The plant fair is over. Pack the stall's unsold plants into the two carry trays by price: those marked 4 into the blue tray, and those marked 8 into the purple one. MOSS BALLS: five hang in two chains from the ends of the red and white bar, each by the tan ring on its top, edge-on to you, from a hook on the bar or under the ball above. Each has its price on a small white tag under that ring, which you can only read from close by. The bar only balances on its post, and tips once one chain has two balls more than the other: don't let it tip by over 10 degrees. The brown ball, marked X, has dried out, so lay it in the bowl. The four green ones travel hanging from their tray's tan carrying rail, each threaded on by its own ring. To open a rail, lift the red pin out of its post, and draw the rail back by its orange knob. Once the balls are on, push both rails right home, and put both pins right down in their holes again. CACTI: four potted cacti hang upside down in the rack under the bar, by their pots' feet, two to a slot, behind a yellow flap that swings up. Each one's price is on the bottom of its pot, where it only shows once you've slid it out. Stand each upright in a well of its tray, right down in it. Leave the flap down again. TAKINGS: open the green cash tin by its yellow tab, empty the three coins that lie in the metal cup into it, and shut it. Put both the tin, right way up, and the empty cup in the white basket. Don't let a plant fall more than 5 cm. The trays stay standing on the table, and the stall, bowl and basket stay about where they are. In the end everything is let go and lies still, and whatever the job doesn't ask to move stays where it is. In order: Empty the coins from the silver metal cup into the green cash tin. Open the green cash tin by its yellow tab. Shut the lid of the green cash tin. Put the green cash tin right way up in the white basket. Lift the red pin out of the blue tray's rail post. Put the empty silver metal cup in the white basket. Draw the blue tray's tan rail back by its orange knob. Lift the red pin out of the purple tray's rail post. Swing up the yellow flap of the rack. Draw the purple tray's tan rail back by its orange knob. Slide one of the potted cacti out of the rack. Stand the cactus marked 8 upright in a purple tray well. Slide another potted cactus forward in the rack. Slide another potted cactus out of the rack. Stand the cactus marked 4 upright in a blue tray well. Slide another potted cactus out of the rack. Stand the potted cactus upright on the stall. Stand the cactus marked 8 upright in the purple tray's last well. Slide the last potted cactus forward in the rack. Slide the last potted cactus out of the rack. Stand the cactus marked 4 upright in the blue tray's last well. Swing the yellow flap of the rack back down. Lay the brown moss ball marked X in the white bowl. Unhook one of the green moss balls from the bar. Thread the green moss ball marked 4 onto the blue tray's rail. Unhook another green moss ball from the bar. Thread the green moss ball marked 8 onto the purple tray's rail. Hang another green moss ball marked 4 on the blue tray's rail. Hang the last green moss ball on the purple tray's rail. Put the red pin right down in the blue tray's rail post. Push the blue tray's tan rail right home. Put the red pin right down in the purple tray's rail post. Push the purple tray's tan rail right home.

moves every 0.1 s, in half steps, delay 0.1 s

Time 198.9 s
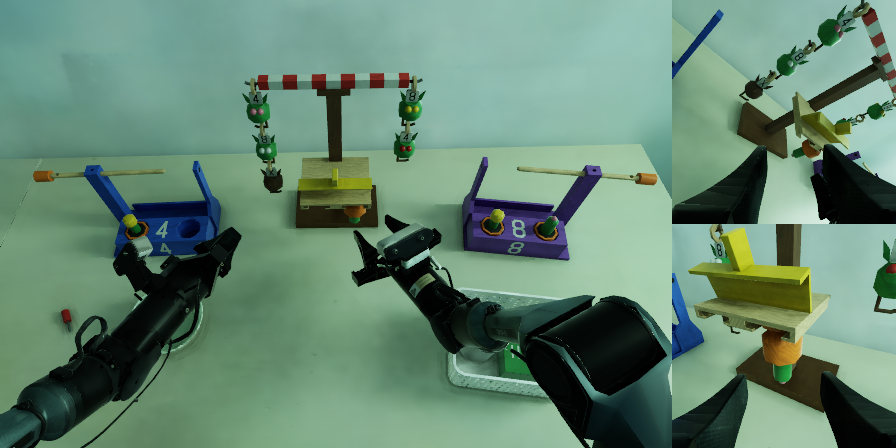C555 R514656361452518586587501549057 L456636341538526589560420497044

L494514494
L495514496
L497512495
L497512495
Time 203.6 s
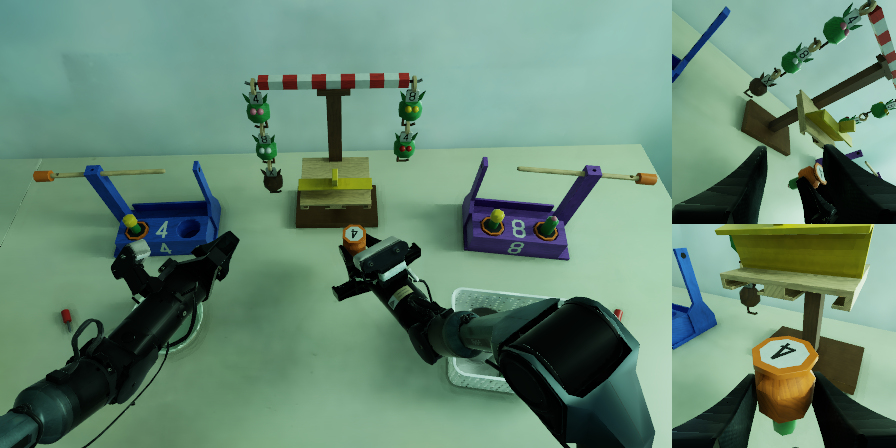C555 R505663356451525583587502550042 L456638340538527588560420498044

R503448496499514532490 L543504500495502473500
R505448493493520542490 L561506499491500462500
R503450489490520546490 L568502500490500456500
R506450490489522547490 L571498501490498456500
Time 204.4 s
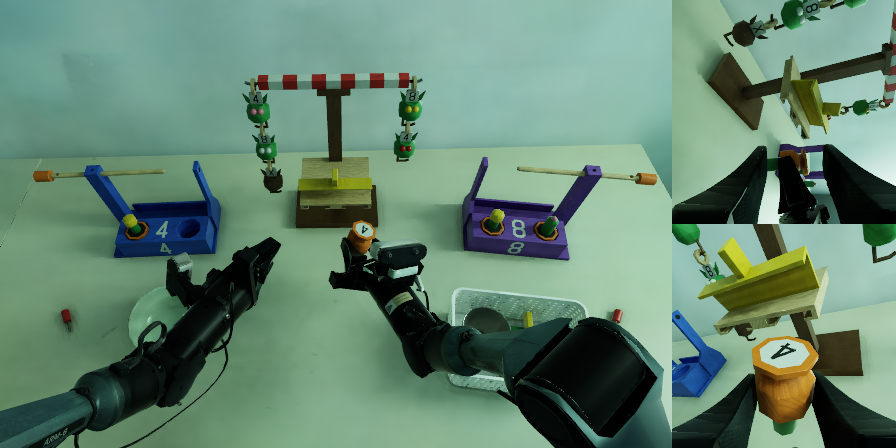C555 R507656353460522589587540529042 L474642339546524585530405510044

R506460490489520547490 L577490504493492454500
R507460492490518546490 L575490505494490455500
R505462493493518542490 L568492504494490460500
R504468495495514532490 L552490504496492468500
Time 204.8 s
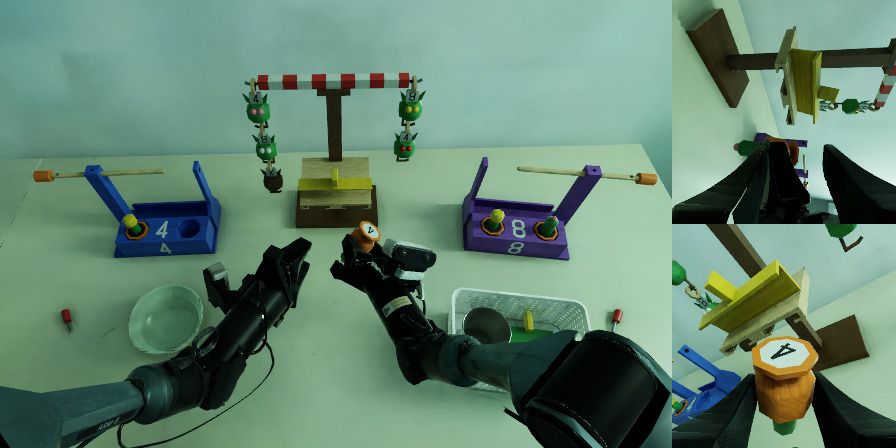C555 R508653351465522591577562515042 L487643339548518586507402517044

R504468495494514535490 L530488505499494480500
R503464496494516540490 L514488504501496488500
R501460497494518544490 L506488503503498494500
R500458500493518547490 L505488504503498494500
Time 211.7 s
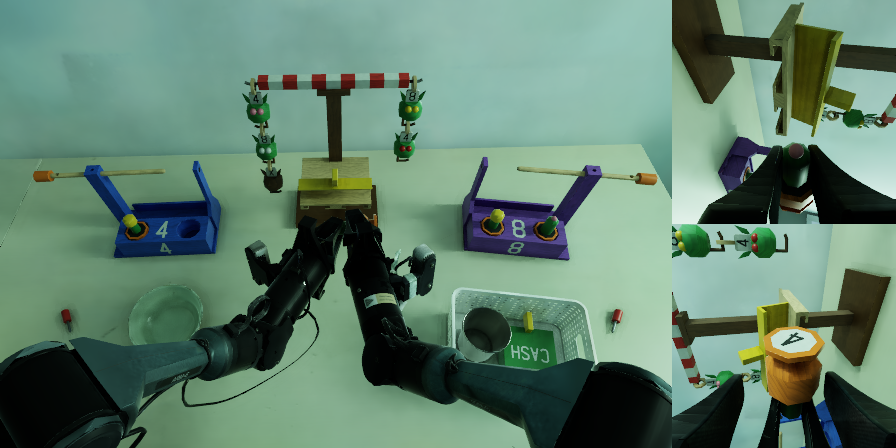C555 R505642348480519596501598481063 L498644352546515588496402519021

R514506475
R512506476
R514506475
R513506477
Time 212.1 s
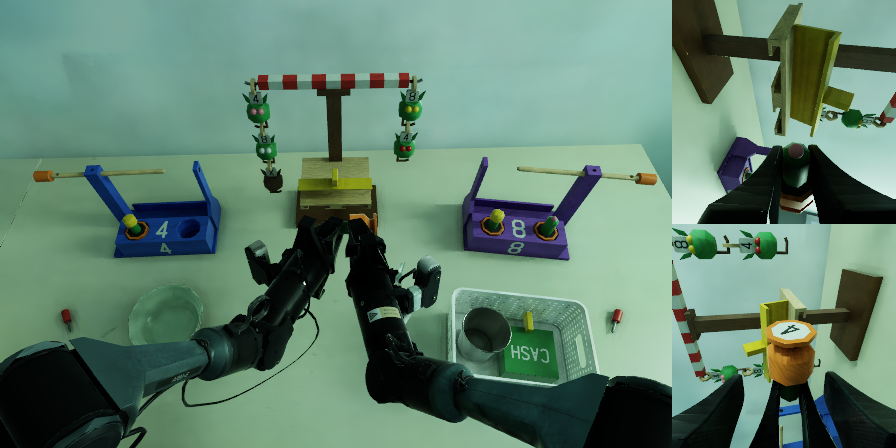C555 R506641343480519596501598481063 L498644352546515588496402519021

R512506480
R510506481
R510506481
R511508483
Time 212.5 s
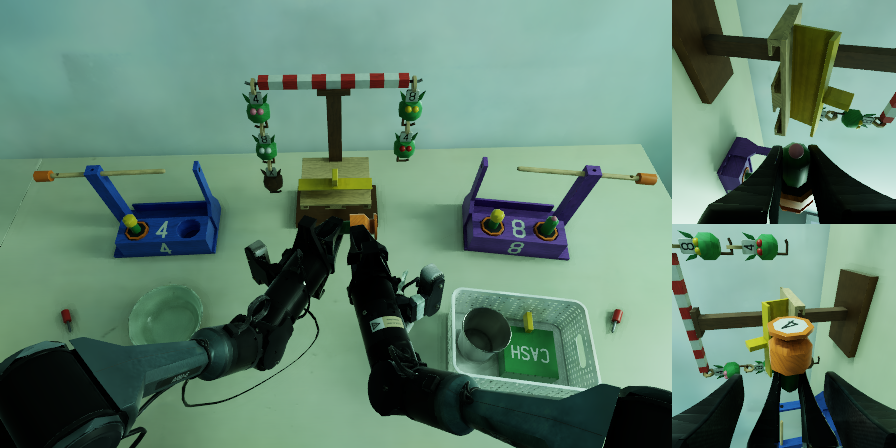C555 R507640340480518596501598481063 L498644352546515588496402519021

R510508490
R511510494
R508510498
R508510498
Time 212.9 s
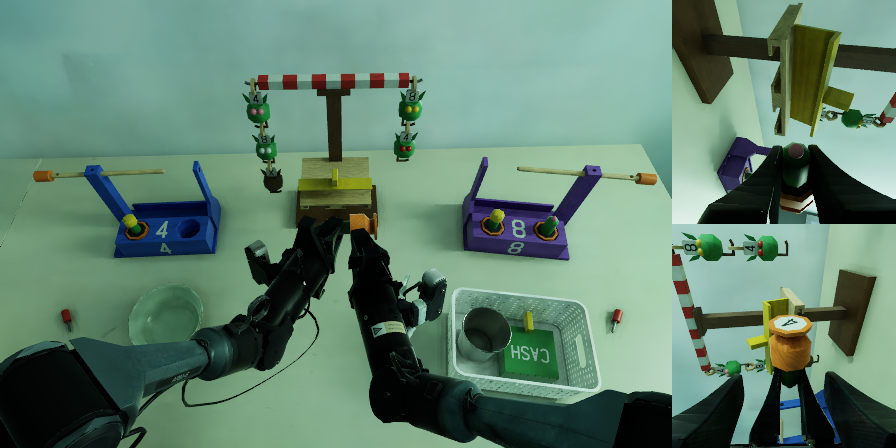C555 R507640338481519596501598481063 L498644352546515588496402519021

R508510498
R508510498
R506508499
R504506498
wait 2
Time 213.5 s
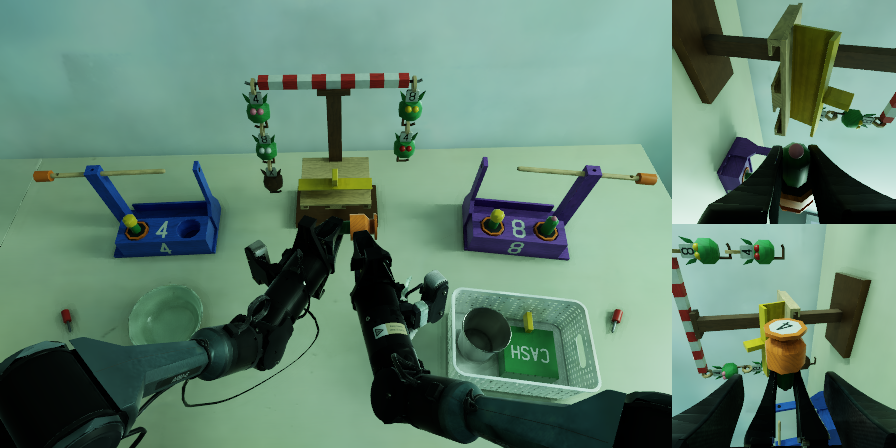C555 R508641338481520596502598480063 L498644352546515588496402519021

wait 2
L472498503502498517490
L446496504504498534490
L425494504506498545490
L417494501504500550490
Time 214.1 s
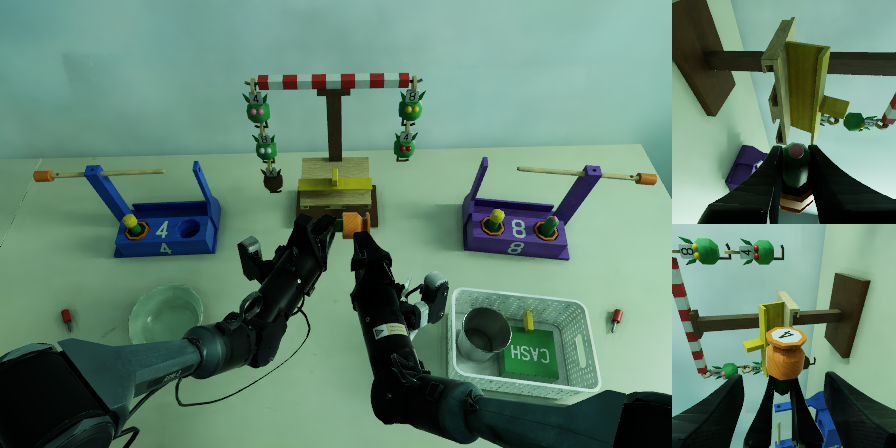C555 R508641338481520596502598480063 L493643353543517589506402516021

R494476519498488492500 L419494500504502550490
R488454536497476481500 L420496499504502550490
R484456534498476483500 L445500495501502536490
R479452536501472477500 L444500496501502536490
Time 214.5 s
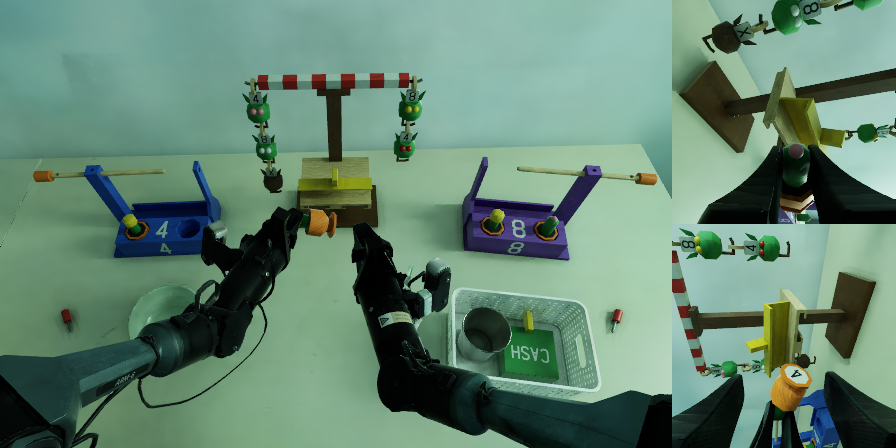C555 R508637341477522595507598479063 L480641355537524590531406513021

R476452540503468471500 L435500496501502540490
R476450549506466465500 L423500500500502547490
R477450551507464462500 L419502505500502550490
R479458550508466460500 L422506507498502551490
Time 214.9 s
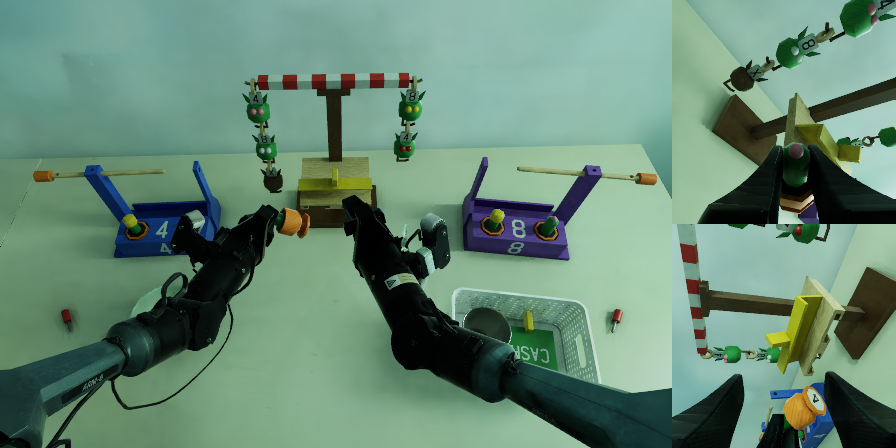C555 R505630348466525591524596482063 L469641356531530590552415511021

R482464551507468458500 L424508511496504552490
R483472550509470457500 L427510516495506550490
R484486551508470455500 L428508522495506550490
R487496552507470453500 L430510526492506549490
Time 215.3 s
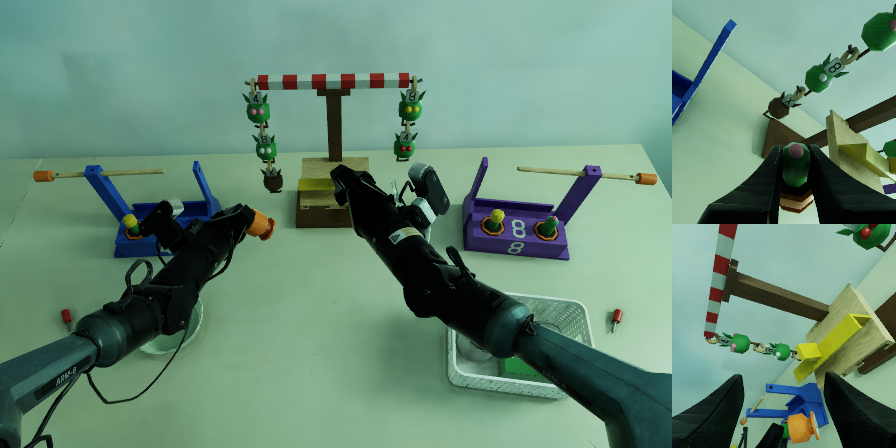C555 R503623357457528586544589493063 L455643358523540589574433511021

R488498554506470452500 L432514530492508549490
R491498555507472453500 L433522531487510548490
R492500554507474453500 L432530534484510547490
R495504550507474453500 L434532533482512548490
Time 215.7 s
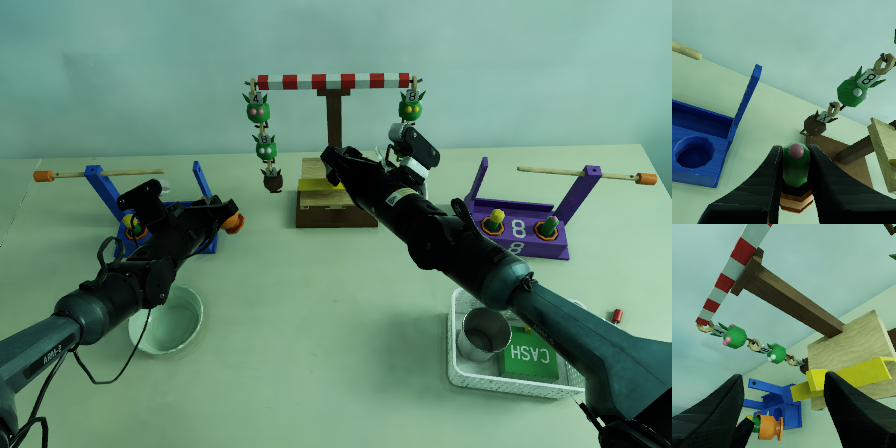C555 R501621366451535580564577505063 L443644364515548587589456509021

R499506548507474453500 L432532534484514547490
R498508544507474453500 L432532534483514545490
R499510541508474455500 L432532534482516546490
R503514535507474453460 L442540531482514539490
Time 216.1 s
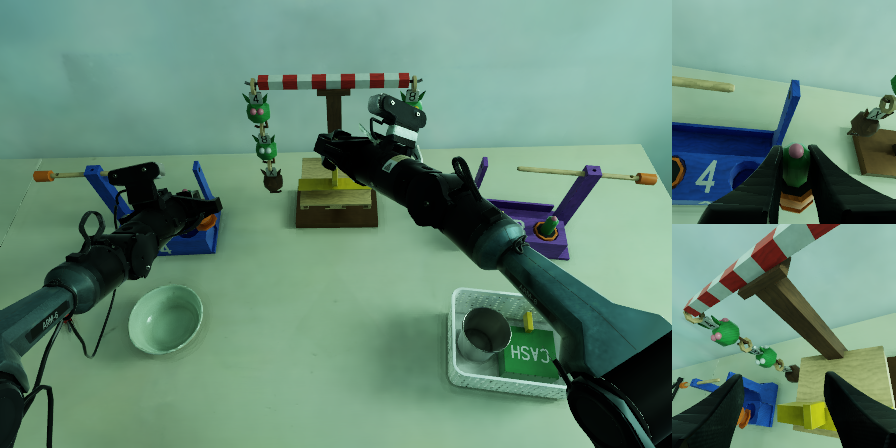C555 R499620374449543574578560519063 L432648371507557582598482504021

R505518531505474454460 L453550527485512531490
R506518520503482467460 L472540515489508517490
R508522516503484467471 L486524503493504508490
R508524516503482462486 L495508498
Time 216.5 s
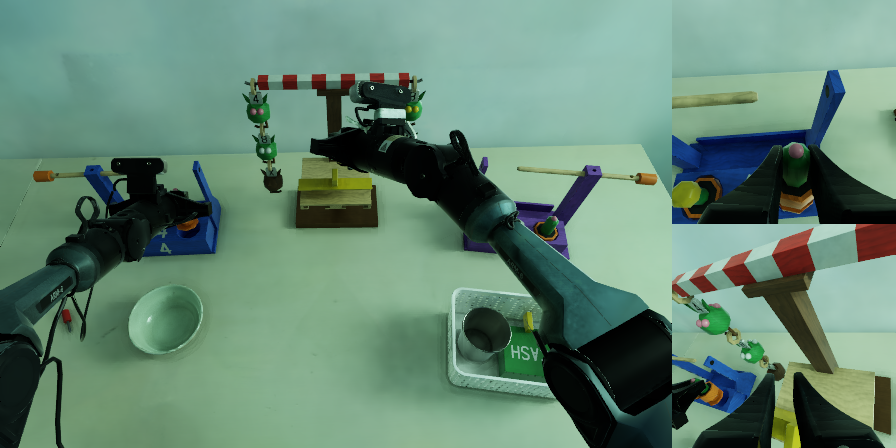C555 R499621378449551569585542532007 L425654375503563578600499497021

R510528515502478456500
R514534513501476454500
R517538507497478456500 L496502497
R517540502496480459500 L496502497
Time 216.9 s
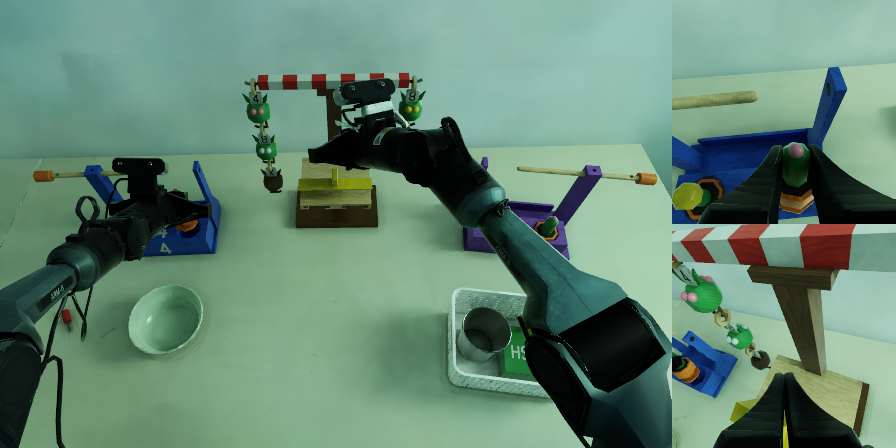C555 R499624380452560564587523544000 L424655376503563578600500497021

R518534500496484466500
R515528499497486472500
R512524498497488477500
R512522498496490480500
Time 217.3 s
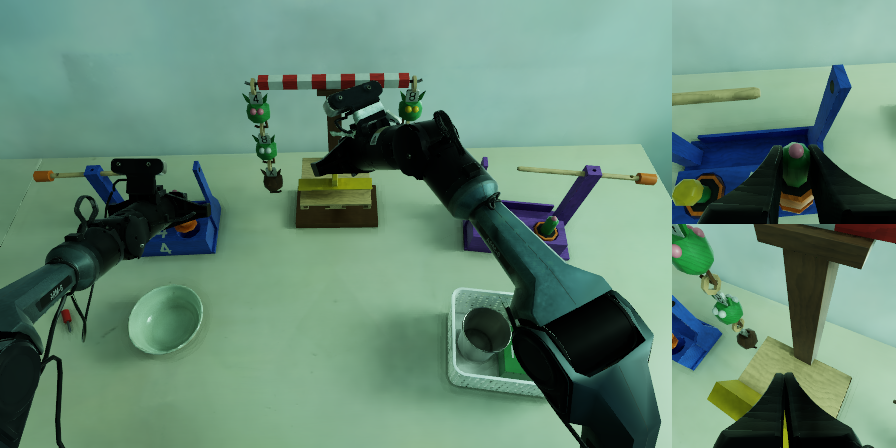C555 R500629379457568559585510552000 L424655375502564577600499498021

R512524498496490480500
R510522497496490480500
R508516498497494486500
R506510499497496490500
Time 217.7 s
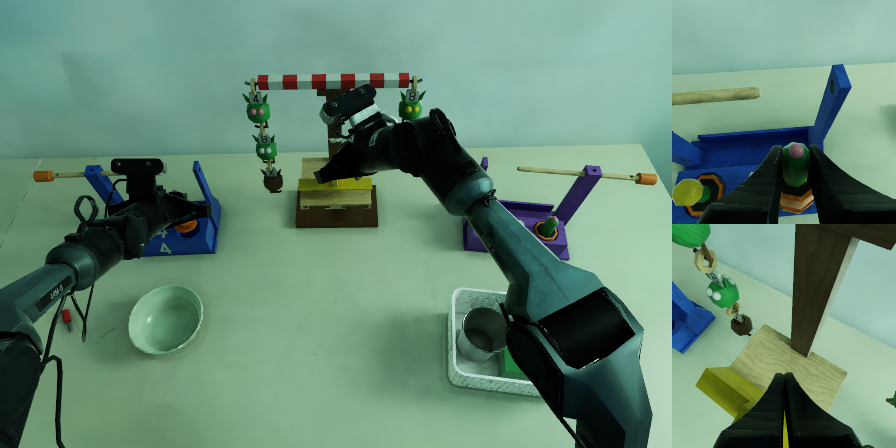C555 R501632379460573555583503556000 L424655375502564577600499498021

R504506500499498494500
R504506500
R504506500
R504506500
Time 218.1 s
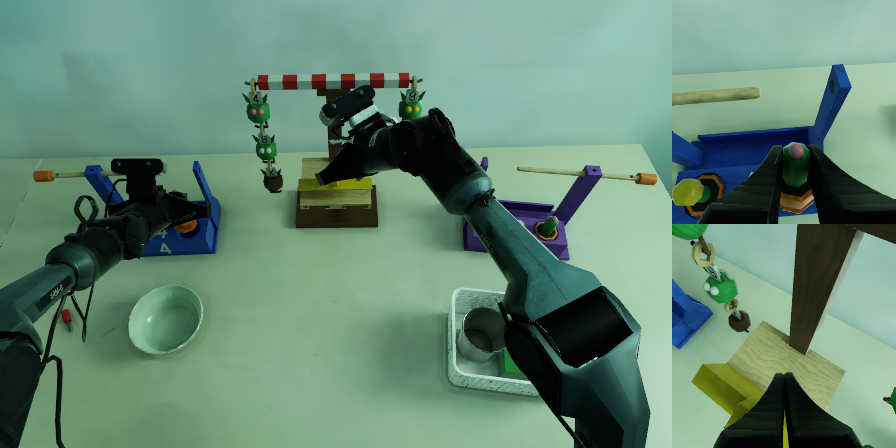C555 R501632379461574555582501557000 L424655375502564577600499498021

R504504500
R503504501
hold
hold
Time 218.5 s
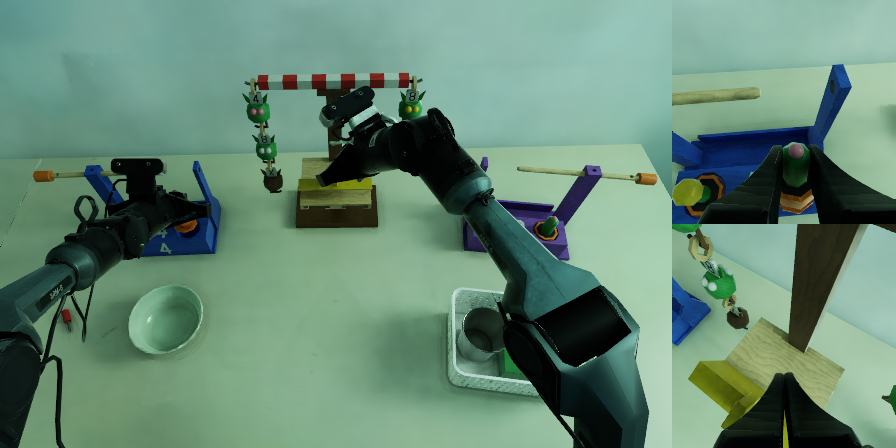C555 R501633379462575554582500557000 L424655375502564577600499498021

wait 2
R502516499 L500508500
R504532498 L498518501498500501490
R509530484 L496524500
R512512471 L496530500
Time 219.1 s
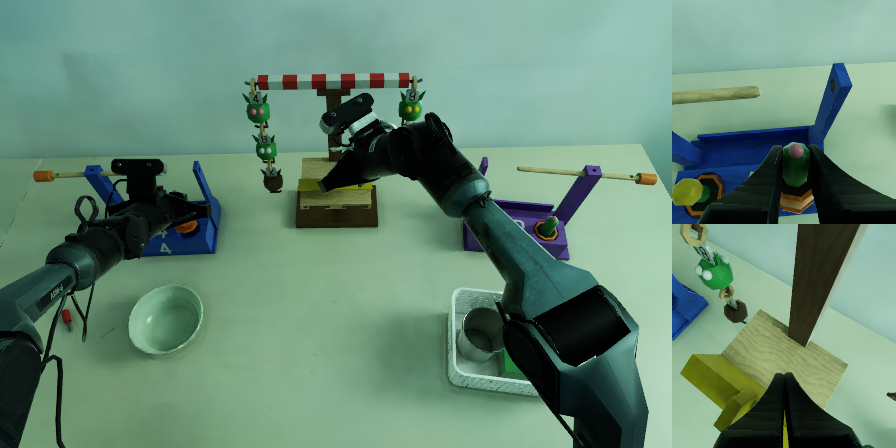C555 R502637378463576553582500558000 L424656375502564577600499497021

R512498464 L496524500
R511500458 L499518498
R511512460 L498514505
R505520463 L499512512
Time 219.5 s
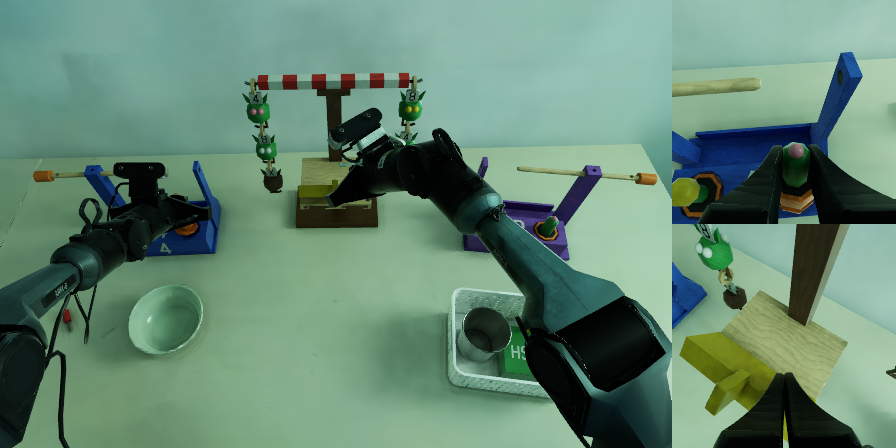C555 R505638373463575554582499557000 L424658376502564577600499498021

R502516474 L501510511
R502516483 L500504509
R502514487 L500502504
R501514488 L500502504
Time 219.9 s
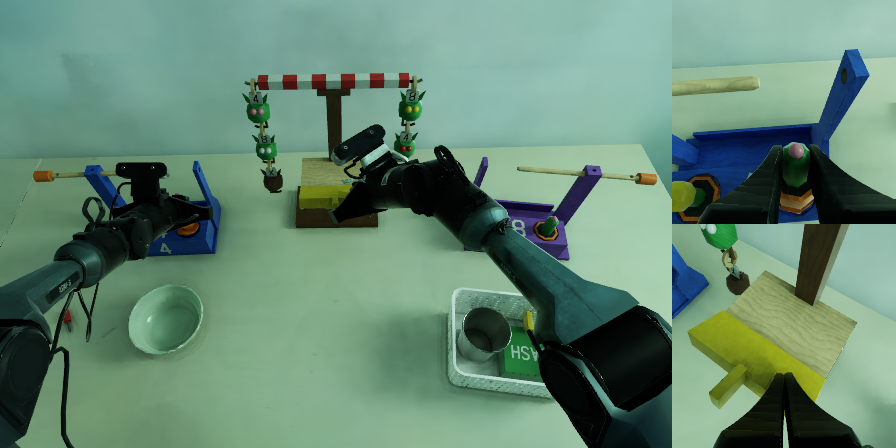C555 R506642369463575554582499558000 L424659377502565576600499498021

R501514488 L499504503
R502510490 L501504502
R501504493 L501506502498502501490
R499500494 L502508499
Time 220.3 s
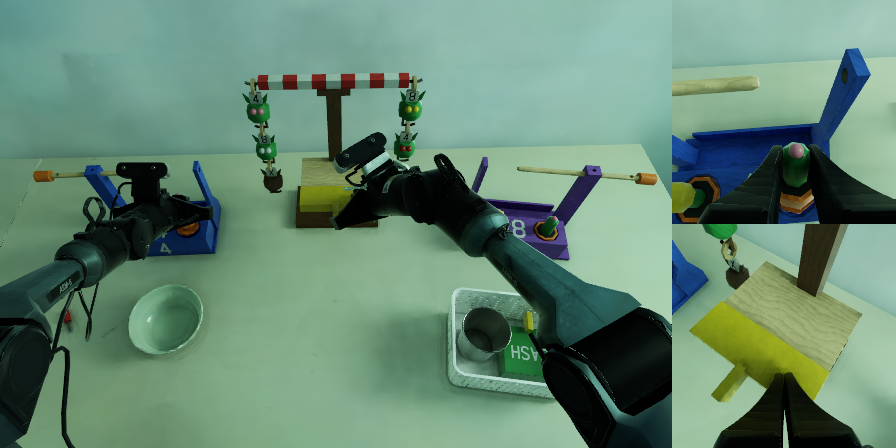C555 R506644368463575554582499558000 L424659377502565576600499498021

R500498496 L504512498
R500498496 L504514498
R500498496 L504512498
R498498496 L504512498
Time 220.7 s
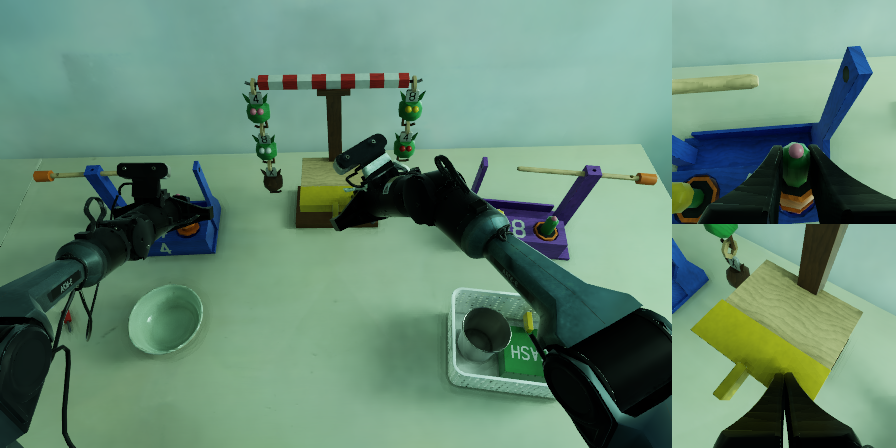C555 R506644368463575554582499558000 L424660377502565576600499498021

L503510496
L503508496
L503508496
L503506496
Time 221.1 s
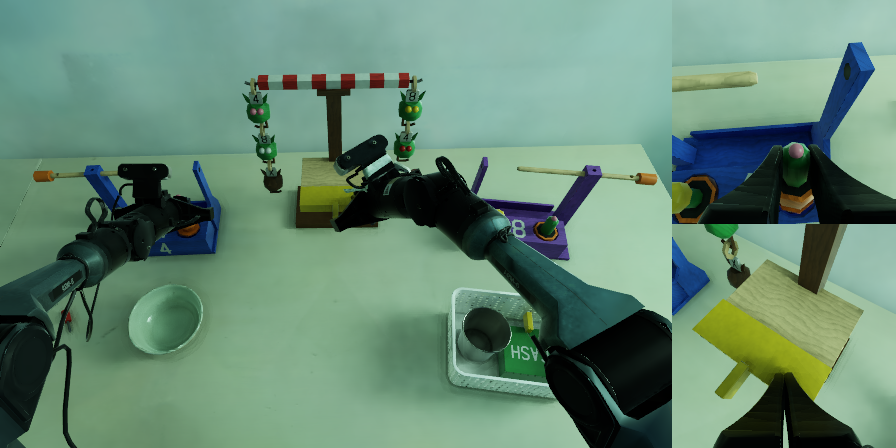C555 R506644367462575554582500557000 L424661377502565576600499498021

L501506497
L501506497
L501504497
hold
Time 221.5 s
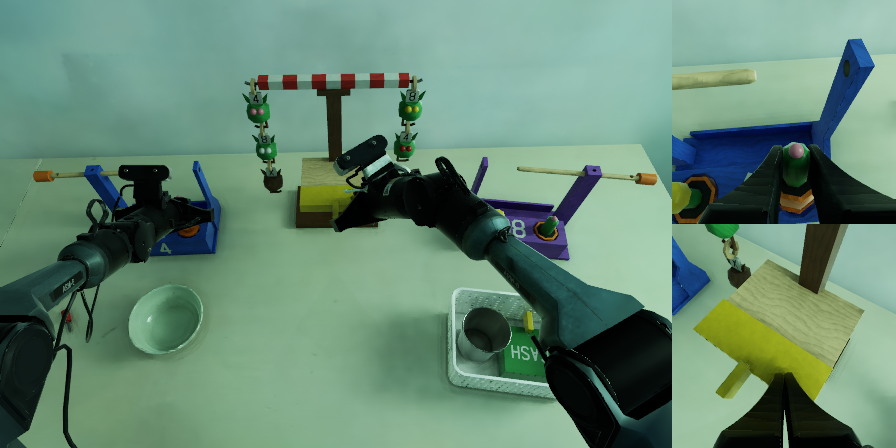C555 R506644367462575554582500557000 L424661377502565576600500498021

hold
hold
R511470492500504500500 L499502494508500498490
R521444484500506500500 L499504489518500500490
R525434480499508498500 L499504489522500499490
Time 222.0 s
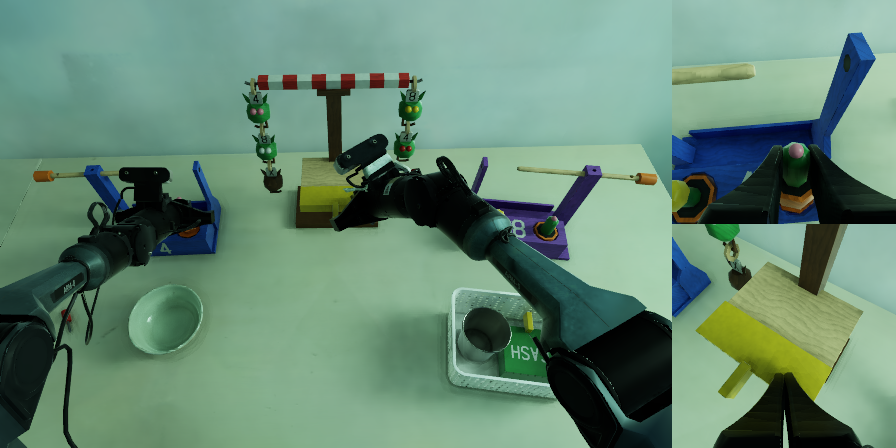C555 R507642367462574555582500557000 L424662376502563577600500497021

R531448499503518496500 L499506485526500498490
R537468519506530494500 L498510483529500496490
R541482530509540495500 L500524487523500497490
R542486536512542496500 L501538493513500500490
